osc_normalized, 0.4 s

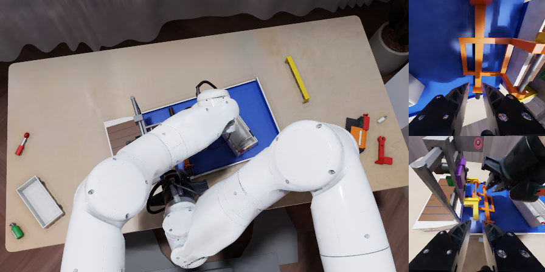R 369 65 99, 69 11 -71, 17 -99 2, 20. L 531 36 52, 27 35 -90, -17 93 32, 22. Camera 172 15 999, 31 -4 -95, -14 -99 0

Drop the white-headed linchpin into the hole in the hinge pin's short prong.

[-0.019, -0.010, 0.003, 0.000, 0.000, 0.000, 0.54, -0.010, -0.011, 0.029, 0.000, 0.000, 0.000, 0.50]
